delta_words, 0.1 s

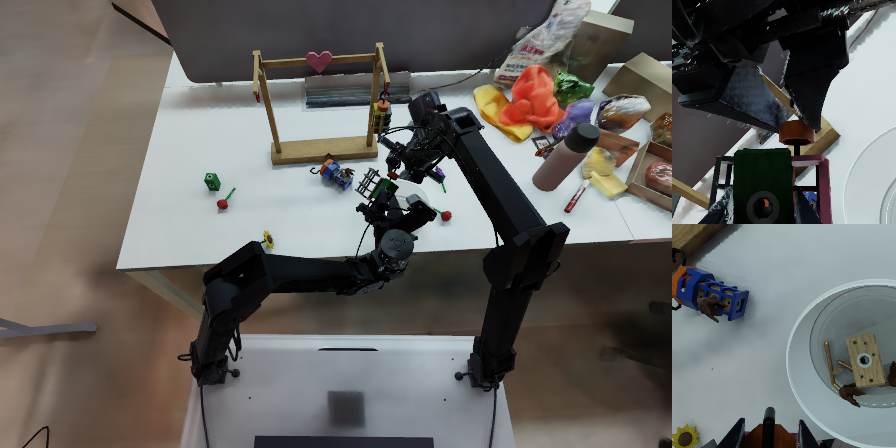R 133 674 513, -32 91 28, 83 41 -39, 25. L 109 660 437, 7 6 100, 73 68 -9, 28. Camera 865, -1 87 48, 100 1 0

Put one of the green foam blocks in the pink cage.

R tipaway 0 close 25 L right 2 down 5 away 4 cw 1 close 2
